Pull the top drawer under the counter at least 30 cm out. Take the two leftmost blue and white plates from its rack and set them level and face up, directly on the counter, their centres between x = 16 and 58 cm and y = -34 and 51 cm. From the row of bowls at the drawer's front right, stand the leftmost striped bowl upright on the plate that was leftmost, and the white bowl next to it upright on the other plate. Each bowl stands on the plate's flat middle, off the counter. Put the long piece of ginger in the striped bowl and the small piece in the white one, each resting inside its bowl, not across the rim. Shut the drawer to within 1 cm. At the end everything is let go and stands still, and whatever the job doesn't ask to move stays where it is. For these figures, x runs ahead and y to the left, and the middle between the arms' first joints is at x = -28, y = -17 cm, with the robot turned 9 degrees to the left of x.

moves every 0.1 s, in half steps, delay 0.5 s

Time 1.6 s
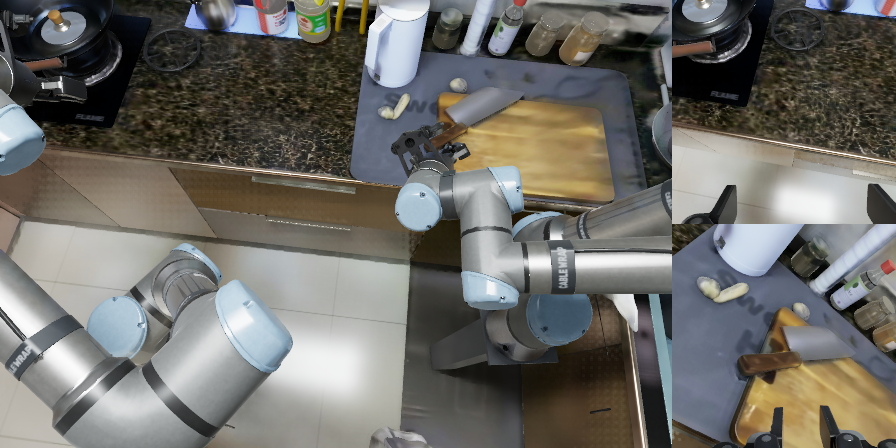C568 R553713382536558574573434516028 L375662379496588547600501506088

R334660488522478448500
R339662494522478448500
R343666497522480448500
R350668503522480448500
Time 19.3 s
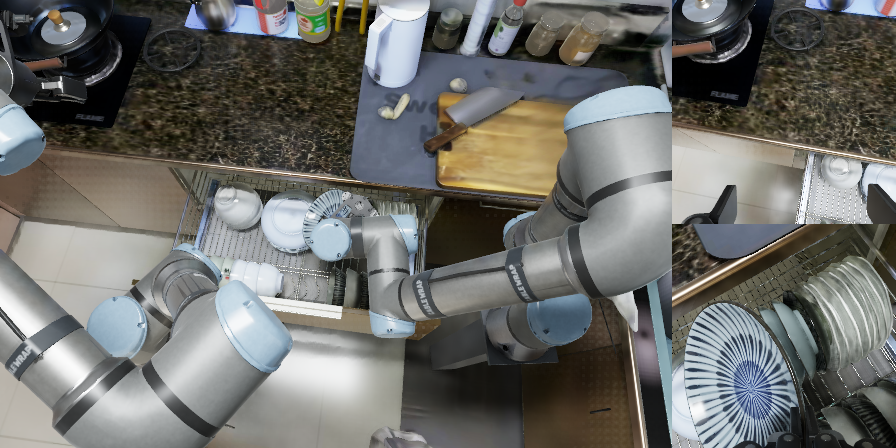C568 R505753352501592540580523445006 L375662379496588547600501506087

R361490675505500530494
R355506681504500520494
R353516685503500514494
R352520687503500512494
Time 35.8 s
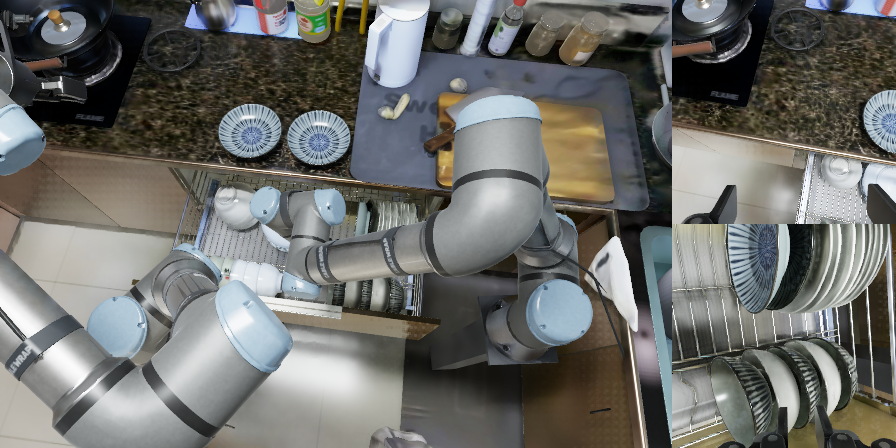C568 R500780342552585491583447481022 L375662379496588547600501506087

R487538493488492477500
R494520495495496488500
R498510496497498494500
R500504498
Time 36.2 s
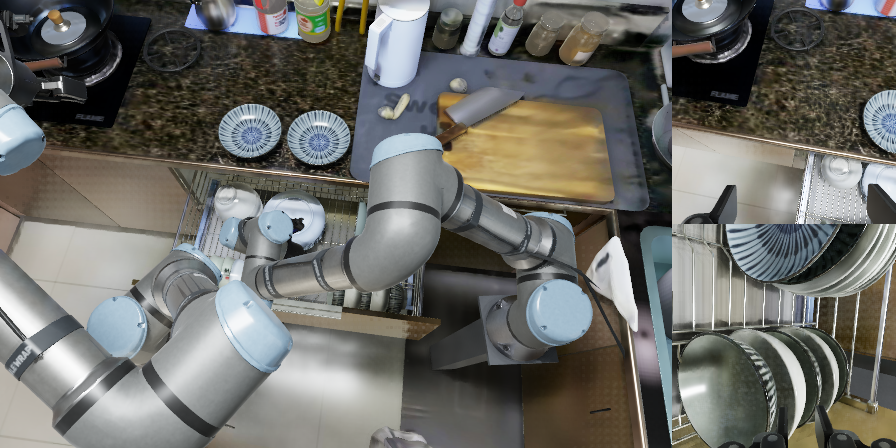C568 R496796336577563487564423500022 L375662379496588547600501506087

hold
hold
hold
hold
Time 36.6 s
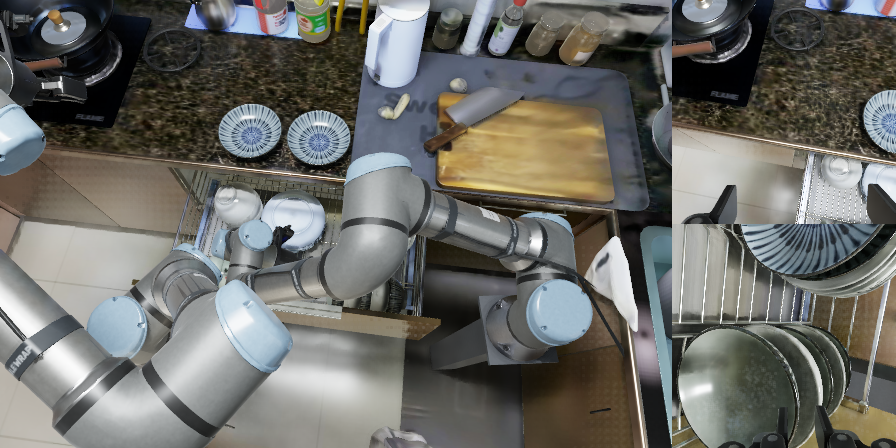C568 R494802335584553487554416508022 L375662379496588547600501506087

R512506495
R521514492500496500500
R531520489
R537524491
R537522491
R536522493
R534518495
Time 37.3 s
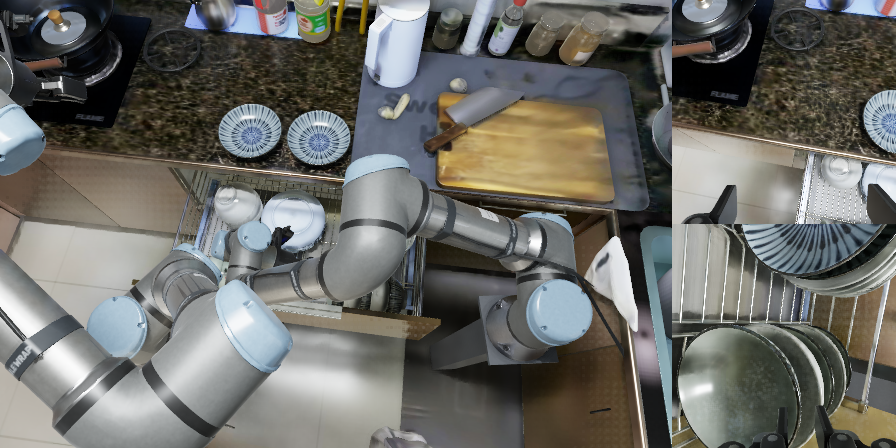C568 R494803335585552487553416508022 L375662379496588547600501506087

R530518495
R522512498
R514508499
R508502499500500502478
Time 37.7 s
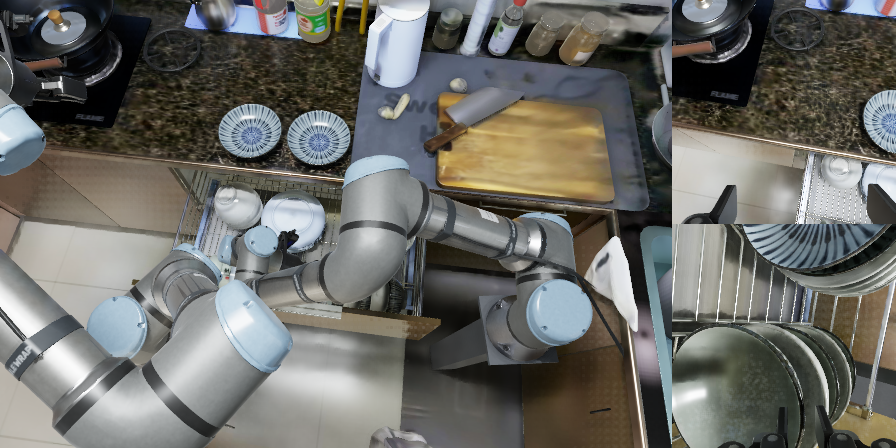C568 R499806334585552489553415509022 L375662379496588547600501506087

R504500500500500502478
R502498500500500502478
hold
R498498500500500500487
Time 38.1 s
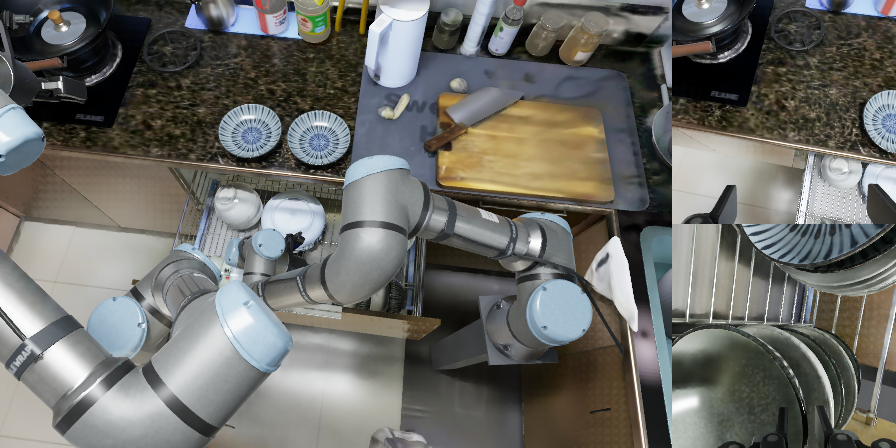C568 R502808333585552489553415509022 L375662379496588547600501506087

R498498500500500500493
R498498500500500500493
R492484503500500500493
R486472505
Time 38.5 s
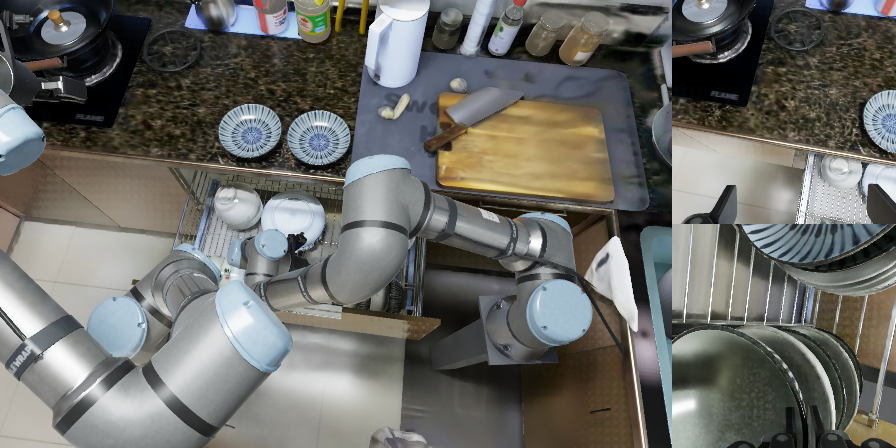C568 R503809333584552489553416509007 L375662379496588547600501506087

R471460509501500508493
R457450512501500514493
R461432517503500530493
R470414523504500544493
R490406525505500554493
R504402524505500560493
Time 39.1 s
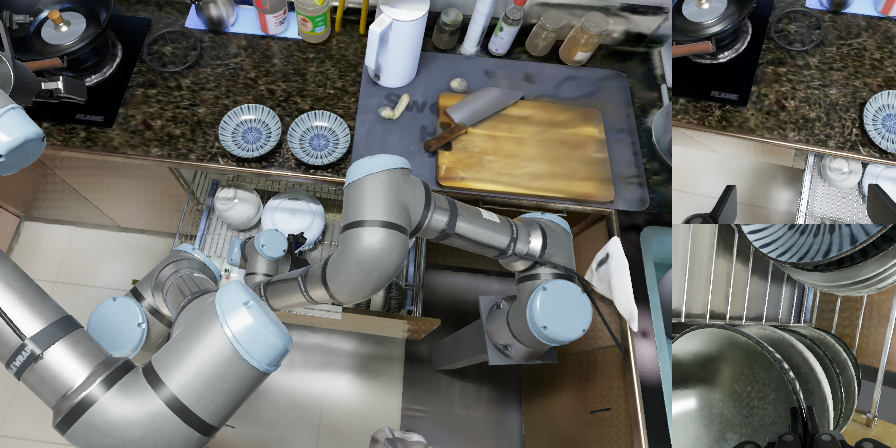C568 R502807333585552489553416509007 L375662379496588547600501506087

R510414521505500554493
R512428517504500546493
R509450513503500532493
R505468508502500520493
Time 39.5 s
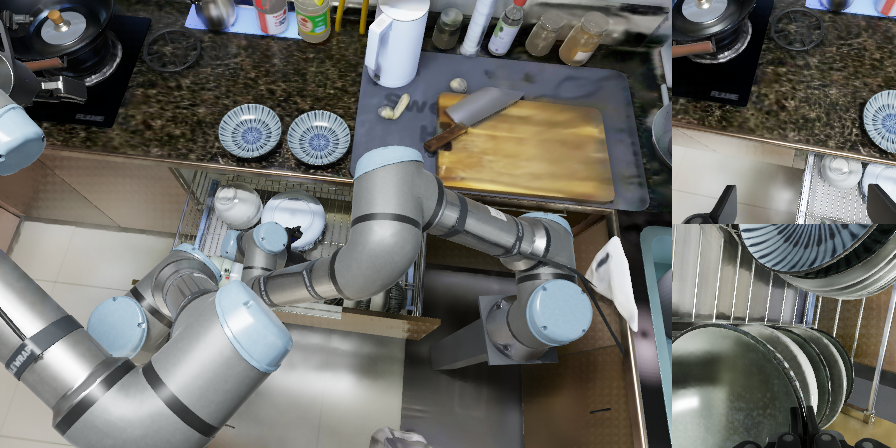C568 R498799335577563490564423508007 L375662379496588547600501506087

R503482506501500510493
R500490504
R500494502
R500496502
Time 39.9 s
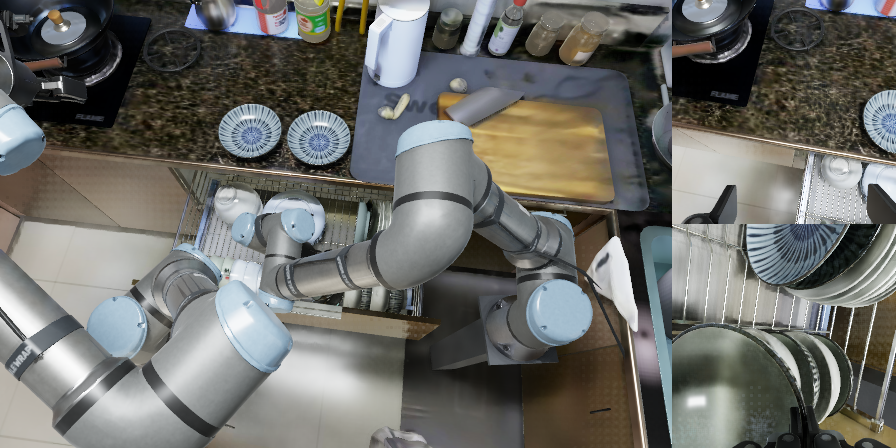C568 R499789337562578491579438507007 L375662379496588547600501506087

R498496502
R498496502
R498496502
R498496502
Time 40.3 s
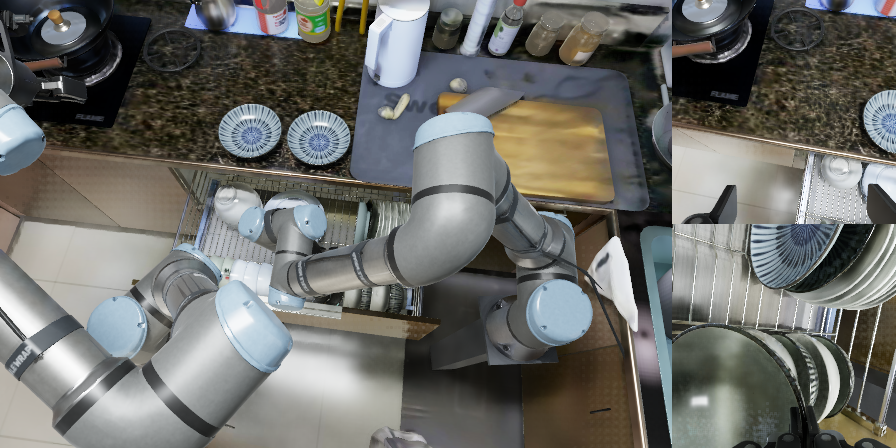C568 R500788338559580491581442507007 L375662379496588547600501506087

R498496502
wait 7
R502486504501500510493
R505472510500500518493
R510444519501502536493
R512420527502502550493
R513394535504502566493
R512376541507502576493
R506366552507500582493
R501360558507500582493
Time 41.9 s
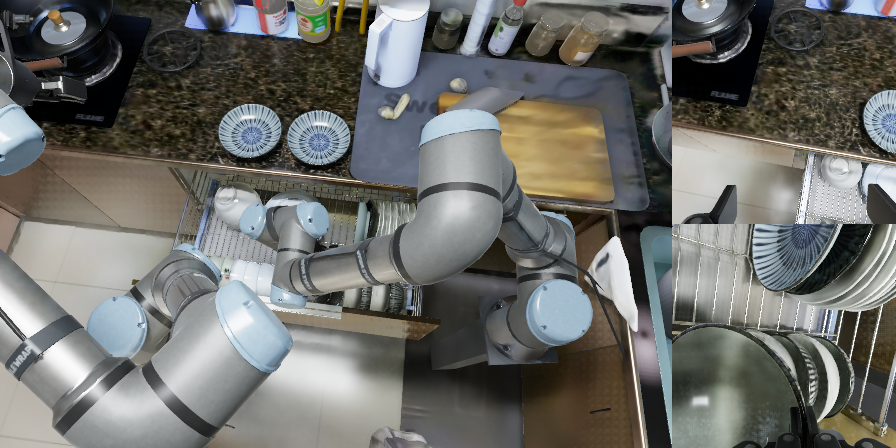C568 R499785339554583491584446507007 L375662379496588547600501506087

R492356571507500578493
R485354582506500574493
R474356597506502566493
R467356607505502560493
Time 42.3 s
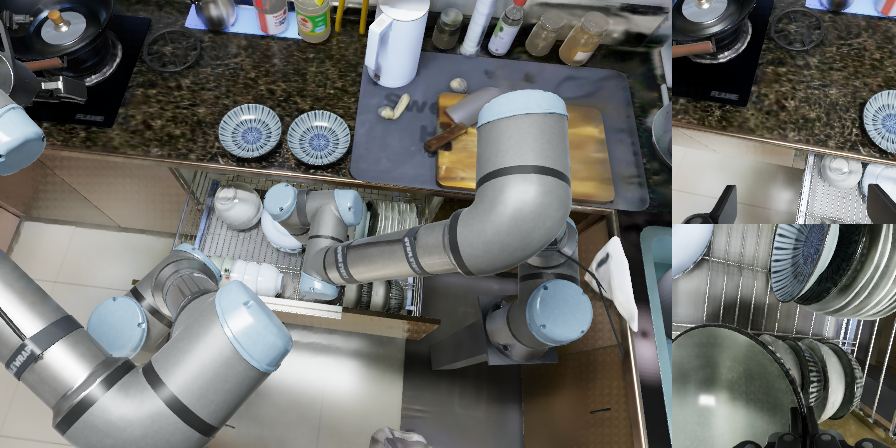C568 R500772343529595493596471505006 L375662379496588547600501506087

R453368625504500552493
R440380638504500546493
R419404656503500538493
R408428669503500532493
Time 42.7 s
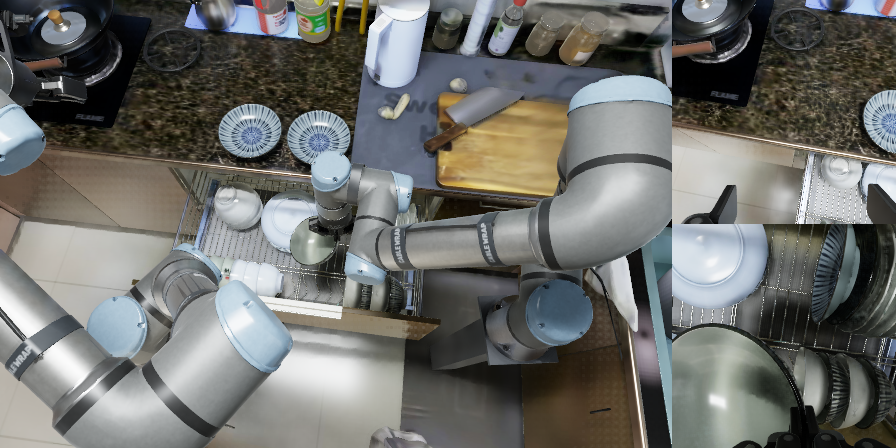C568 R499754352497600495600503505006 L375662379496588547600501506087

R397458678502500522493
R389478682501500516493
R384494687501500512493
R382504687501500508493
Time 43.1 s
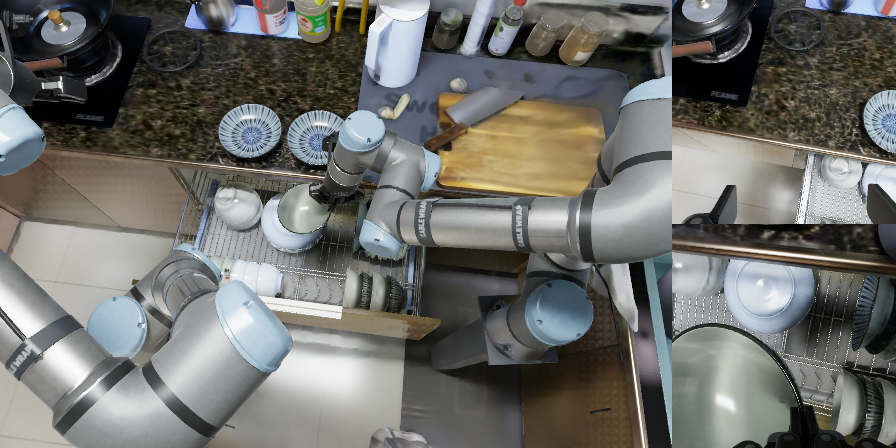C568 R493739367476597497597524505006 L375662379496588547600501506087

R381510685501500508493
R381512685501500506493
R392514668
R401514653501500506493
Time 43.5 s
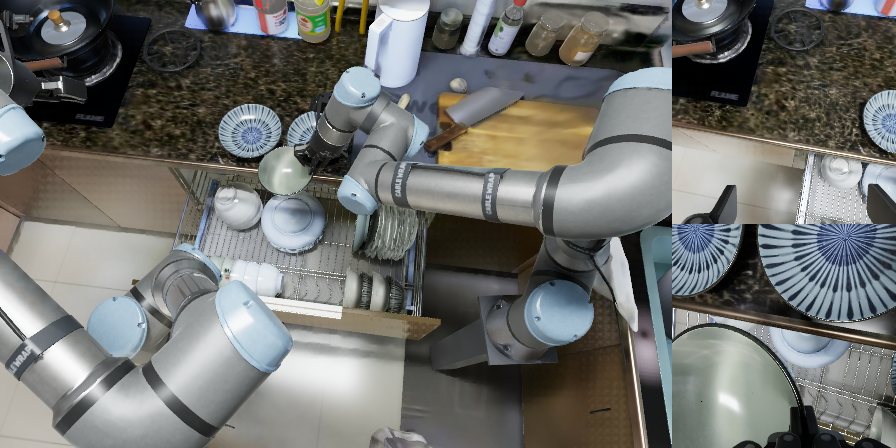C568 R480734388467595498594533505006 L375662379496588547600501506087

R422512623
R438510596
R459508564
R475506538
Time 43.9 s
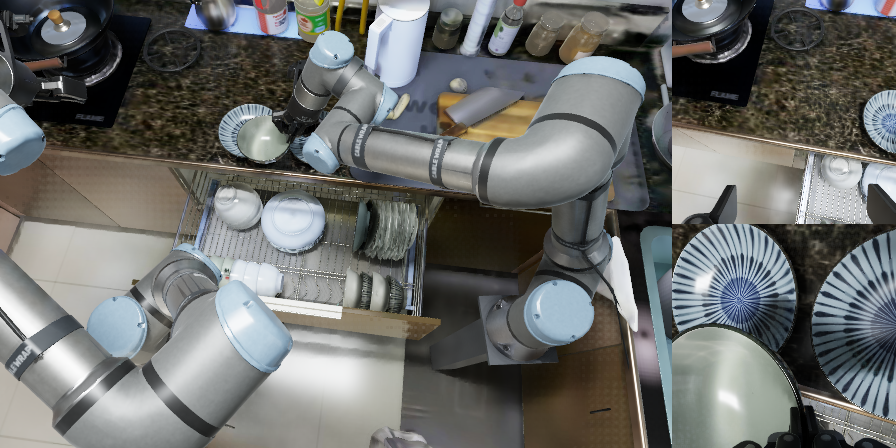C568 R466734410465594498593535505006 L375662379496588547600501506087

R488506521
R493506509
R496504504
R498504500
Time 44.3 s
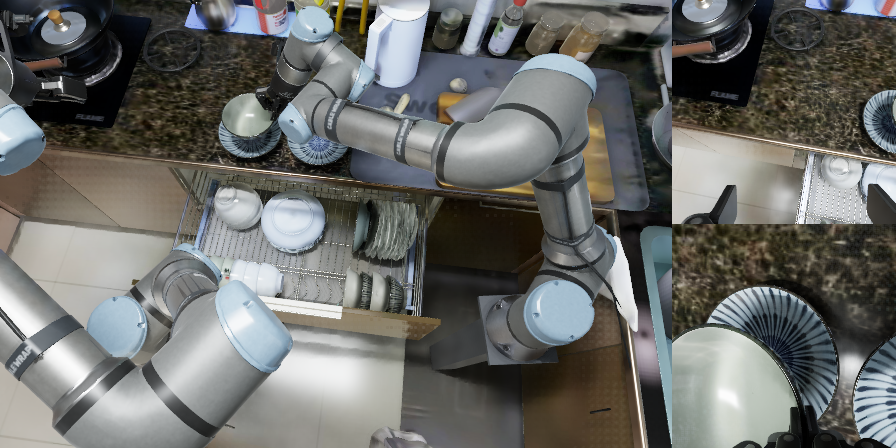C568 R456735425463593498593537505006 L375662379496588547600501506087

hold
hold
hold
hold
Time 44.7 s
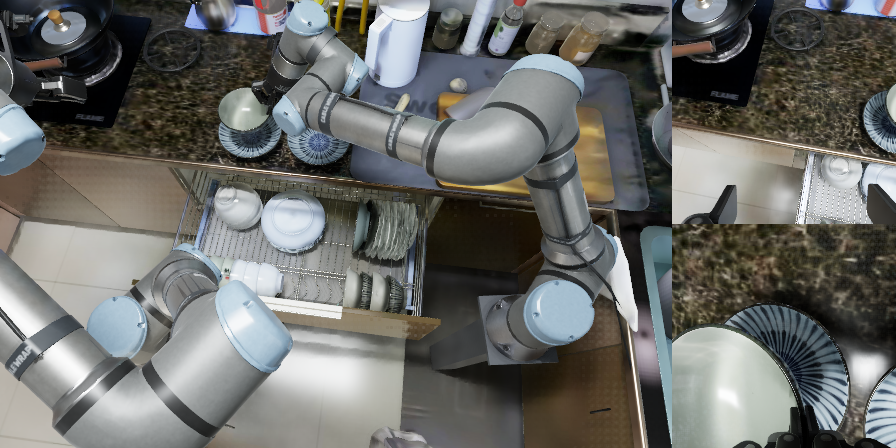C568 R455735427463593498593537505006 L375662379496588547600501506087

hold
R500522498
R500542498502500498493
R500562498
R500574498
R500570498
R500562498
R500544498
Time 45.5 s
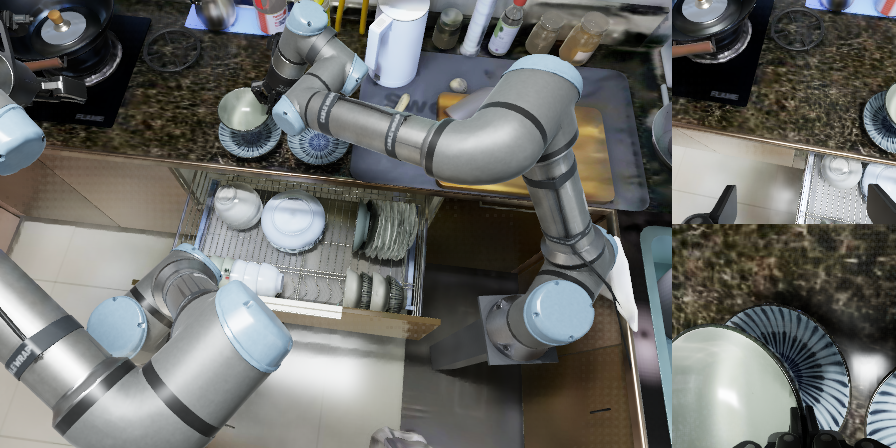C568 R455736427463593498593537505006 L375662379496588547600501506087

R500528498
R500516498502500498515
R500510498502500500515
R500506500502500500515
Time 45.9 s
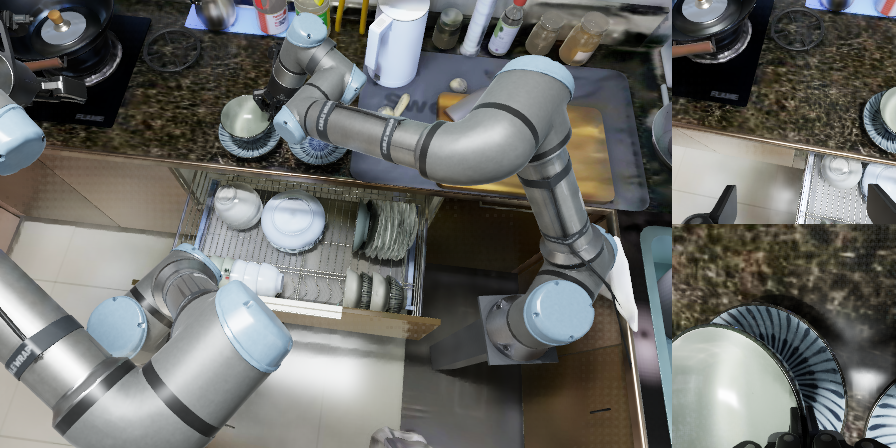C568 R455745427463593499593537505006 L375662379496588547600501506087

R500502500500500500515
R500500500500500500511
hold
hold
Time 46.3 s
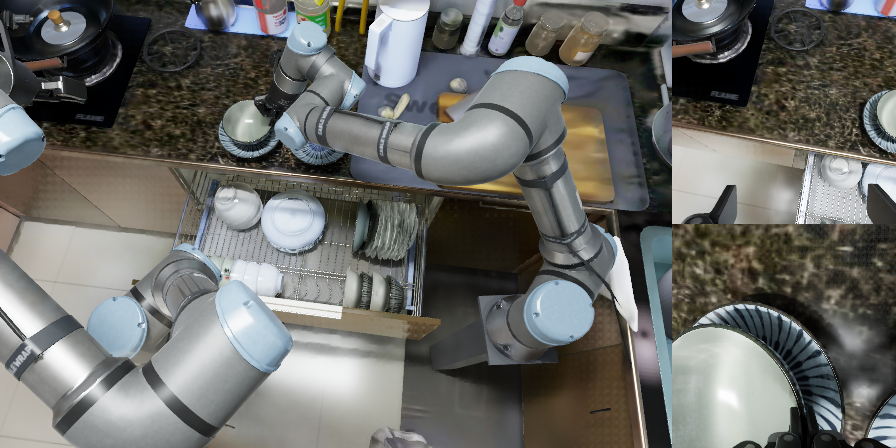C568 R455748427464593499593536505006 L375662379496588547600501506087

hold
R508480499
R516460501
R537440483500500496500
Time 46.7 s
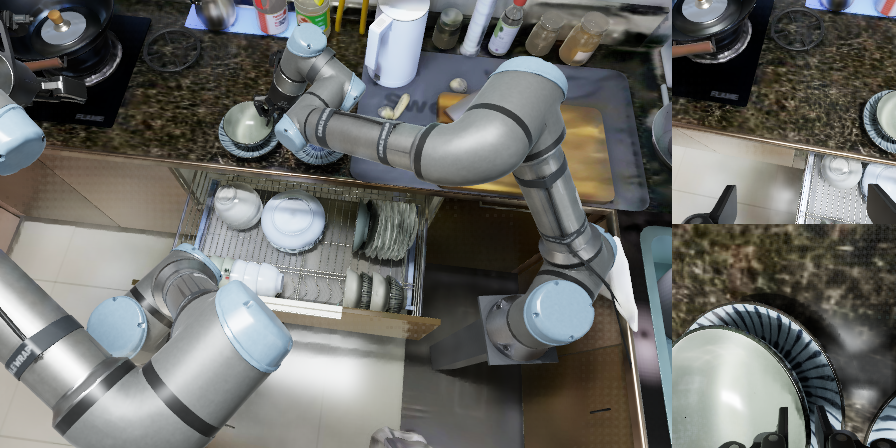C568 R455748427464593499593536506022 L375662379496588547600501506087

R556424469499500492500
R584444427498500482500
R605466389498500472500
R620490355497500464500
R630506334497500460500
R637514324496500458500
R639518319496500456500
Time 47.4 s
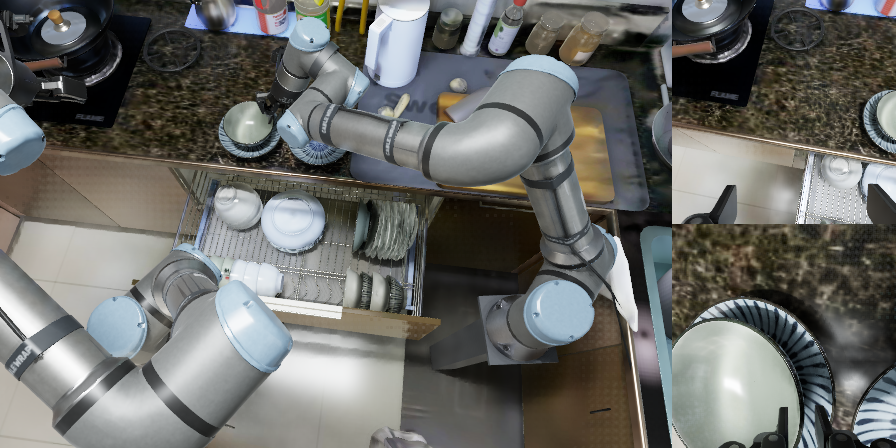C568 R459742425466594499594534505022 L375662379496588547600501506087

R641520317496500456500
R643520317494500456500
R639528317494500452500
R635534318494500450500
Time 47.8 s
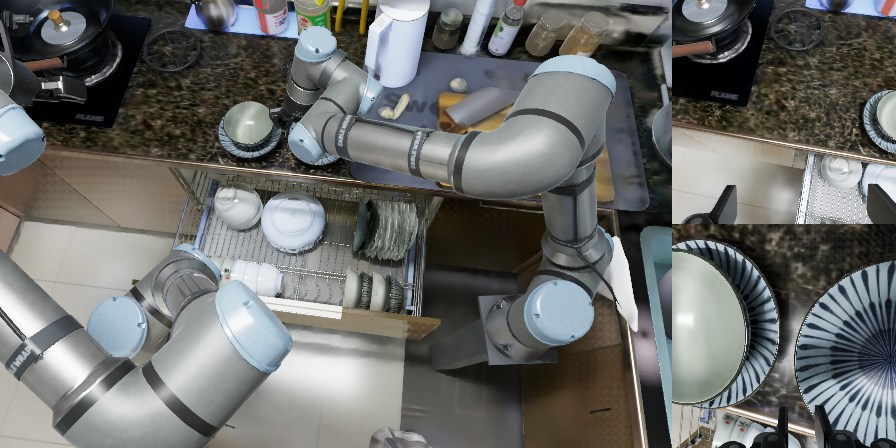C568 R473741407480598497598520505022 L375662379496588547600501506087

R619554321495500442500
R607572326494500436500
R584596338494500428500
R567614350491500422500
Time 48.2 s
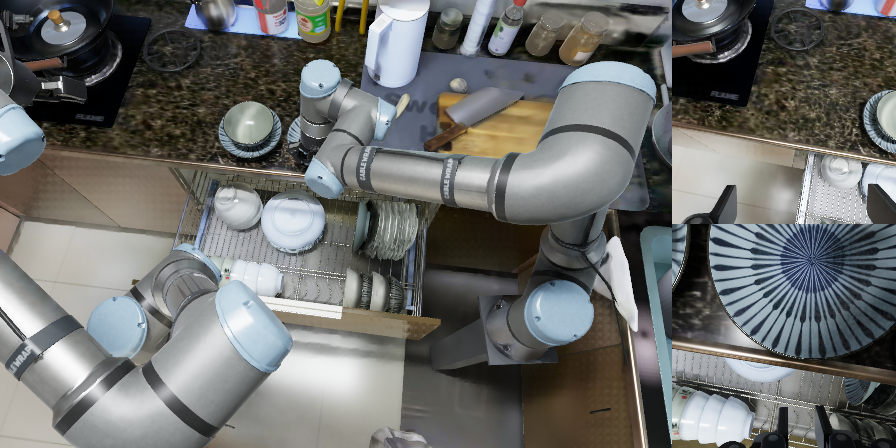C568 R490744385498600495600502505022 L375662379496588547600501506087

R544634364491500416500
R526644377491498414500
R510650389490498412500
R501656398490498412500
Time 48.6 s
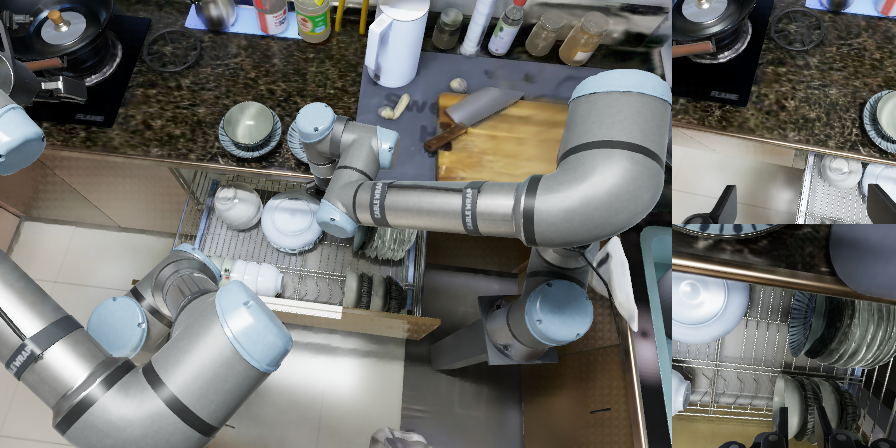C568 R503751363522597492597478505022 L375662379496588547600501506087

R488656413490500412500
R478656426491500414500
R467650443491500416500
R460642457491500420500
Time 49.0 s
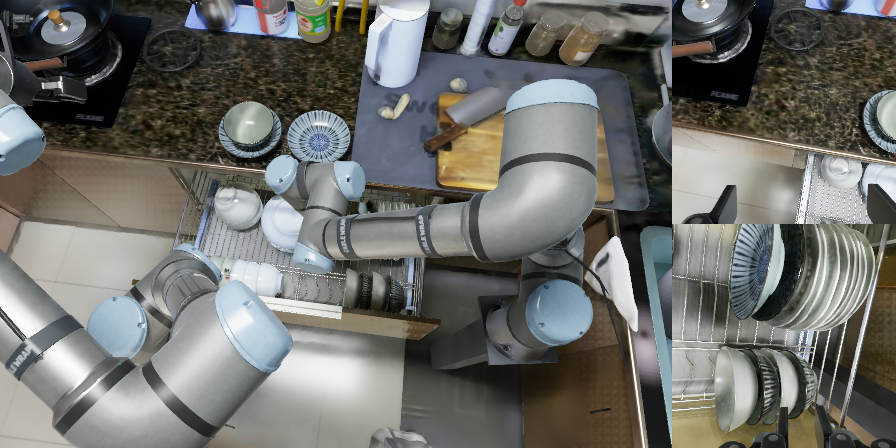C568 R509768347554583488584446507022 L375662379496588547600501506087

R461620471494500434500
R466598481495500446500
R477566488497500464500
R485540493498500478500
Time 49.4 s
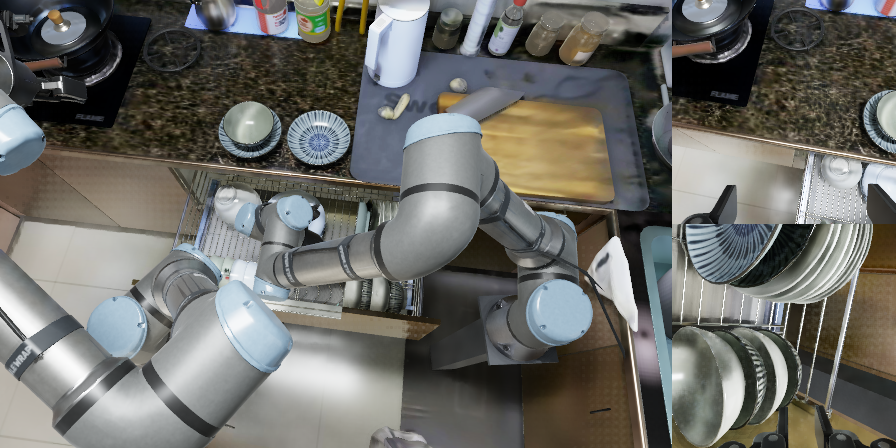C568 R507786337580558485560420510022 L375662379496588547600501506087

R492522497499500488500
R496510498499500494500
R496504500
hold
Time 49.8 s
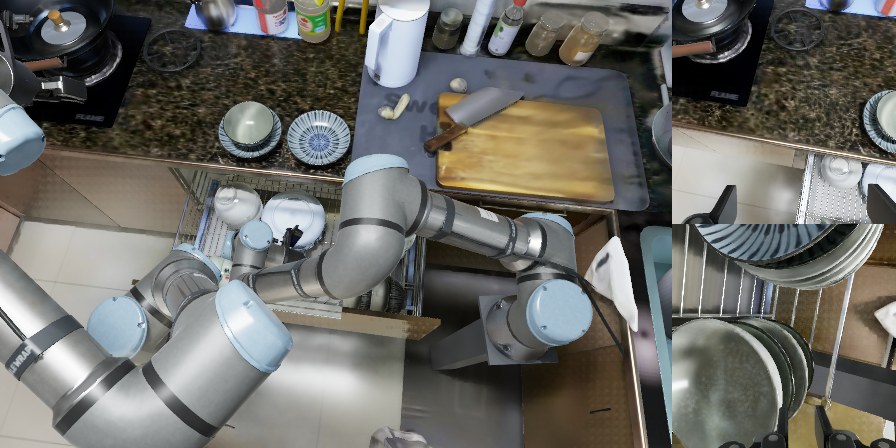C568 R502800334593534484536408512022 L375662379496588547600501506087

hold
hold
hold
hold
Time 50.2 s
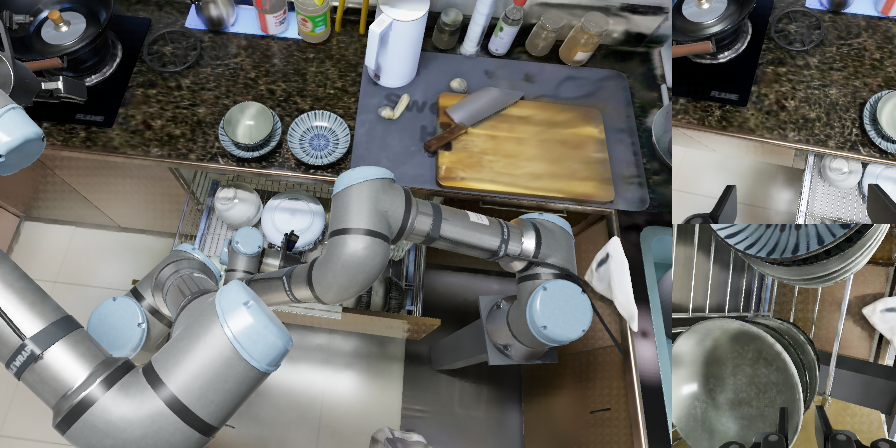C568 R501803333594530484532406513022 L375662379496588547600501506087

R512504497500498496500
R526508496499496494500
R538510493499496492500
R545512492499496492500
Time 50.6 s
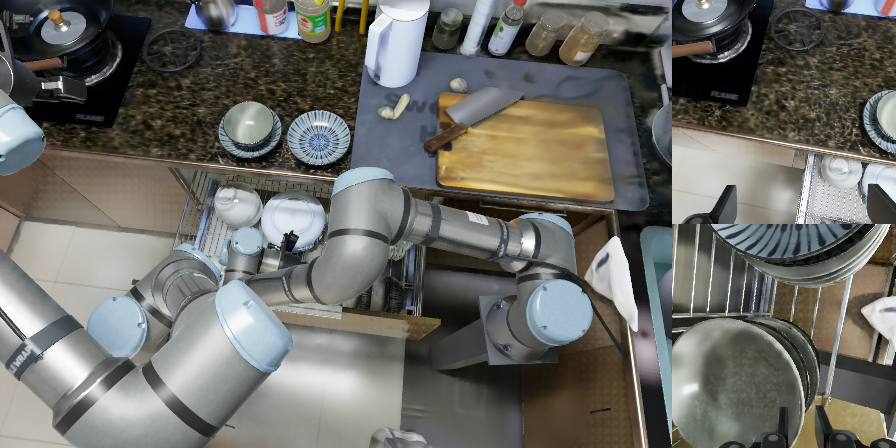C568 R501803333594529484531406513022 L375662379496588547600501506087

R545514492
R544512494
R540510495
R534508495
R526504496
R516502497
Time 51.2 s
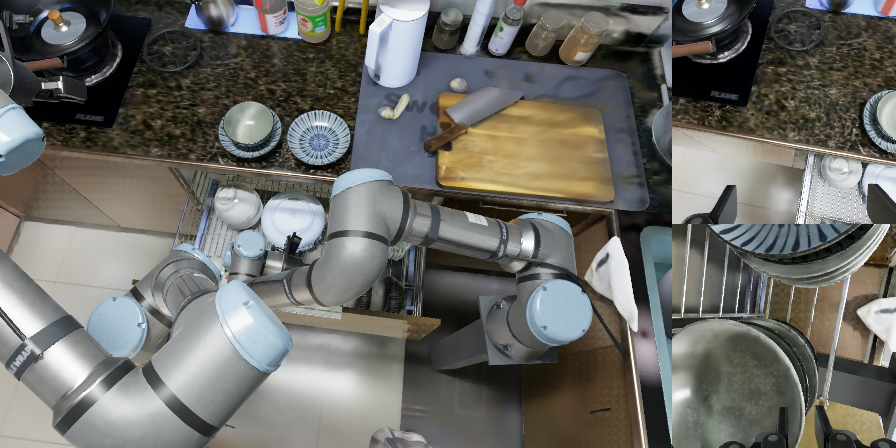C568 R505804333595526485528405513022 L375662379496588547600501506087

R510500497500500502478
R504500500500500502478
R502500500500500502478
hold
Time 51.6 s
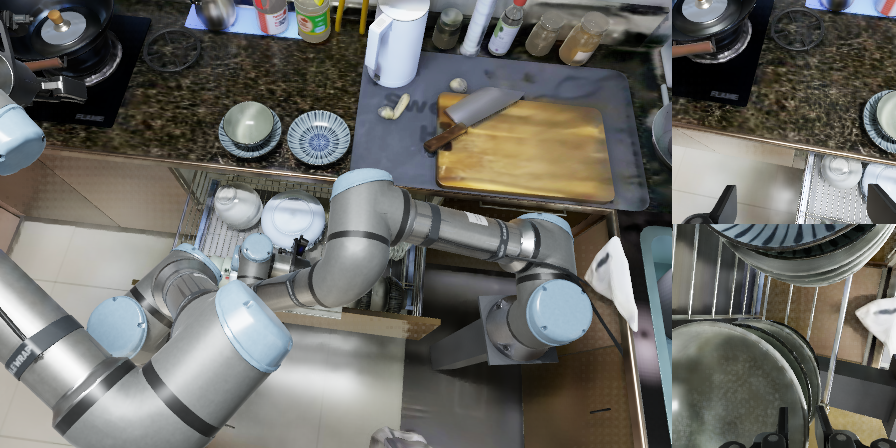C568 R510806332596525486527405514022 L375662379496588547600501506087

R500498500500500500488
R500500500500500500491
R500500500500500500491
R494486503500500502491
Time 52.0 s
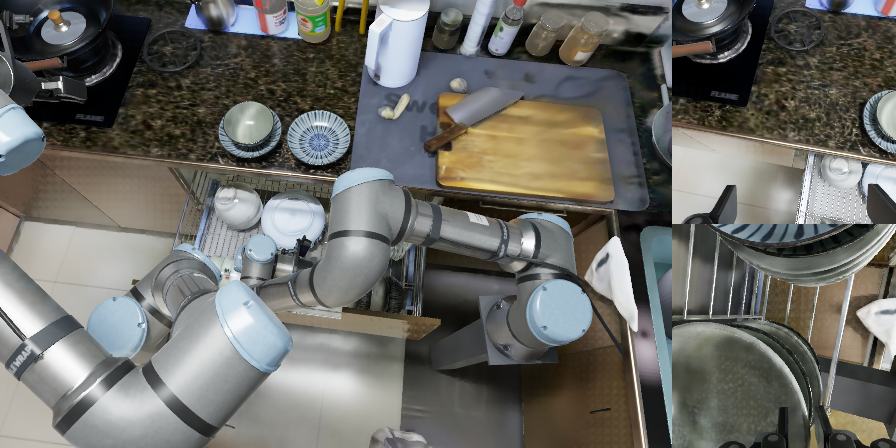C568 R511806332596526486528405514012 L375662379496588547600501506087

R486472503
R473458508501500510491
R459446514501500516492
R469428517503500536492
R484414521504500552493
R504408522506500564493
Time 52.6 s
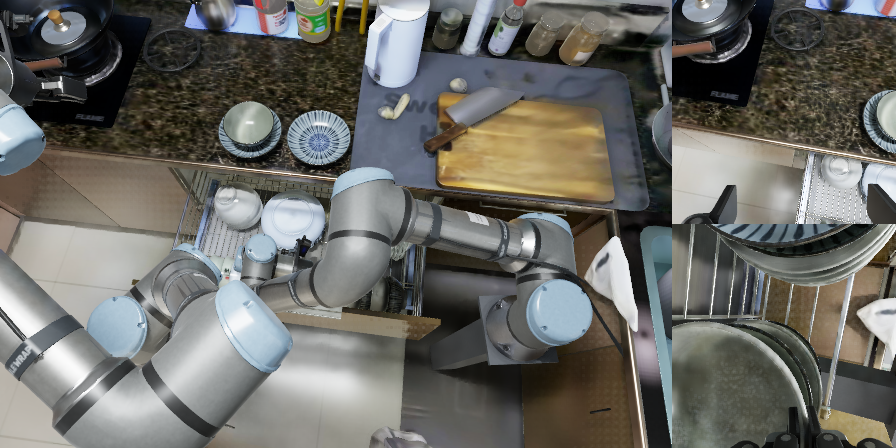C568 R511806332596526486528405514009 L375662379496588547600501506087

R518404521506500570493
R522418518507500562493
R521432514506500552493
R517454511503500536493
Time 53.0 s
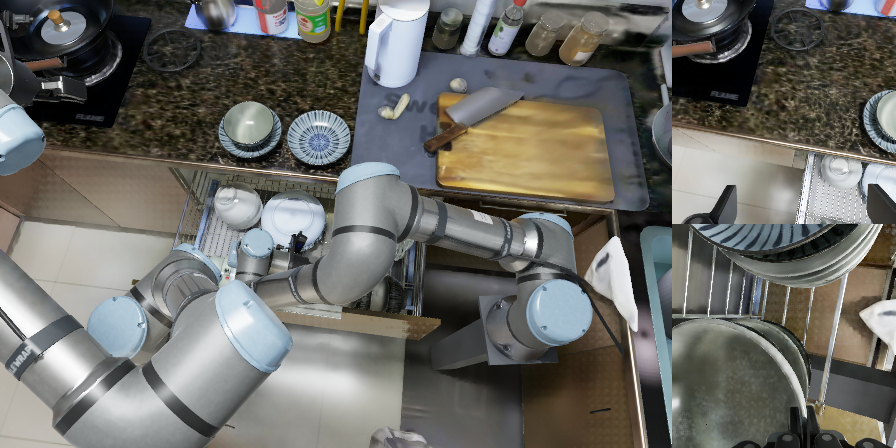C568 R507799333593535486536408513007 L375662379496588547600501506087

R511470507502500522493
R506484503501500512493
R504490502501500506493
R502494502
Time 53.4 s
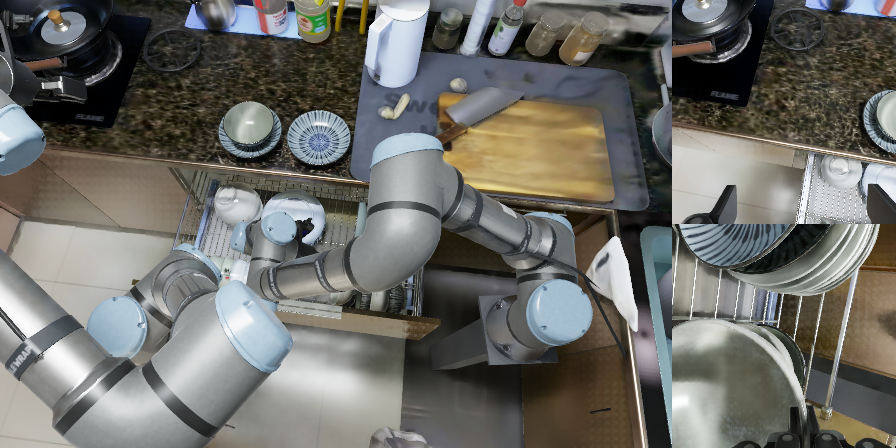C568 R509788336580558487560420510007 L375662379496588547600501506087

R502496502
hold
hold
hold
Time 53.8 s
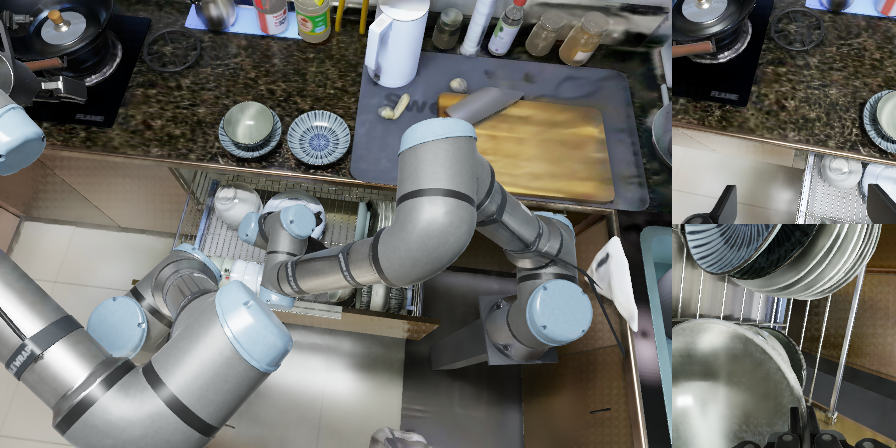C568 R510785336575565488566426510007 L375662379496588547600501506087

R505482506501500512493
R507468511502500524493
R512438523504500548493
R517414531508500568493
R518392543509500586493
R516376549510502597493
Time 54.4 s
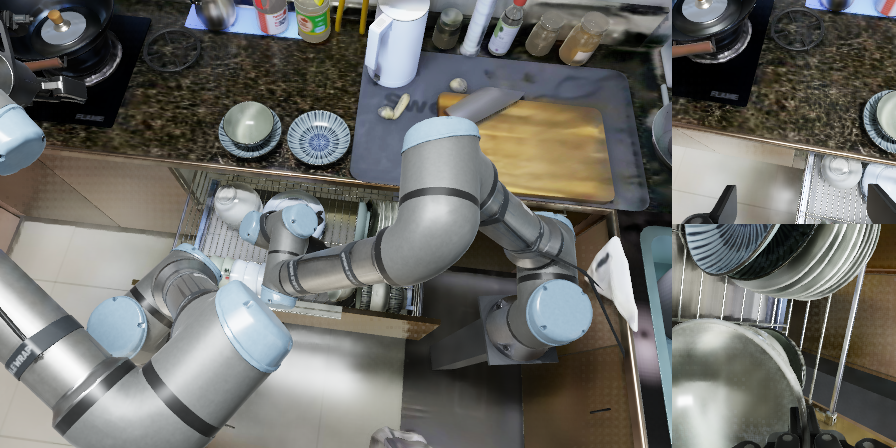C568 R510785336574566488567426509007 L375662379496588547600501506087

R511366561511502601493
R508360570511502601493
R501354586510500593493
R496350597512500587493
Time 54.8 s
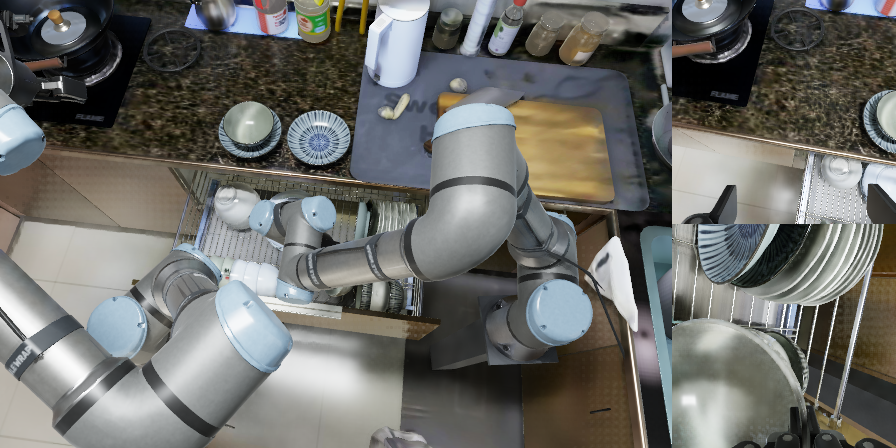C568 R511777339559580489581442508007 L375662379496588547600501506087

R490354617511500577493
R485358634510500571493
R480382660507500560493
R476402683506500552493
